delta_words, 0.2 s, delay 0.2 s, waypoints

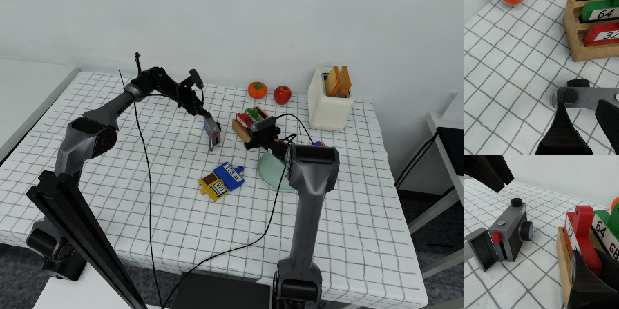R 73 690 665, -52 27 81, 84 -1 54, 14. L -108 646 728, 57 78 25, 39 1 -92, 36. Camera 766, 0 78 62, 100 -1 0

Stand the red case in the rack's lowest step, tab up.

R down 6 tipaway 1 tipleft 1 close 14 L right 0 tipaway 0 open 1
